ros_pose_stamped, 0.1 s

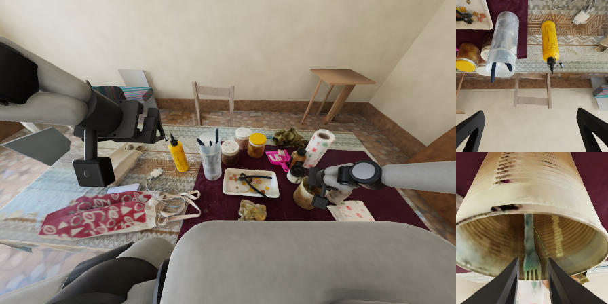R 403 -308 119, 43 -16 -89, 35 94 0, 27. L 314 254 442, 55 -5 -84, 5 100 -3, 89. Base. Camera 63 59 649, 69 0 -72, 1 -100 0
right_pose: {position: {x: 0.4028, y: -0.3080, z: 0.1187}, orientation: {x: 0.171, y: 0.956, z: -0.041, w: 0.234}}
right_gripper: {position: 0.0269}
left_pose: {position: {x: 0.3138, y: 0.2537, z: 0.4423}, orientation: {x: 0.022, y: 0.958, z: -0.020, w: 0.286}}
left_gripper: {position: 0.0894}
base: {forward: 0.0000, left: 0.0000, turn_left: 0.000}

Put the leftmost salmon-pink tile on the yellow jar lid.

right_pose: {position: {x: 0.4028, y: -0.3029, z: 0.1276}, orientation: {x: 0.166, y: 0.957, z: -0.037, w: 0.235}}
right_gripper: {position: 0.0282}
left_pose: {position: {x: 0.3139, y: 0.2539, z: 0.4422}, orientation: {x: 0.021, y: 0.958, z: -0.020, w: 0.286}}
left_gripper: {position: 0.0893}
